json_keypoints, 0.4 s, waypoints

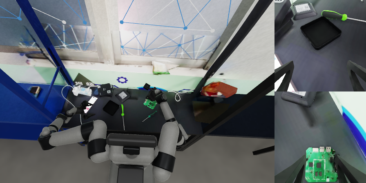R 508 -101 115, 29 47 -83, 88 -48 4, 49. L 365 345 87, 36 -77 -53, -91 -42 0, 89. Camera -136 -12 1221, 52 0 -85, 5 -100 2
{"right": {"points": [473.6, -157.5, 215.1, 478.3, -84.5, 113.9, 538.6, -117.5, 116.3]}, "left": {"points": [321.5, 437.3, 151.2, 315.2, 322.2, 87.2, 414.0, 368.2, 87.6]}}

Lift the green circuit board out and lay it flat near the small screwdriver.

{"right": {"points": [472.2, -157.5, 211.2, 472.7, -83.6, 110.3, 534.7, -116.8, 110.8]}, "left": {"points": [321.6, 437.2, 151.4, 314.7, 322.0, 87.2, 414.4, 368.4, 87.5]}}
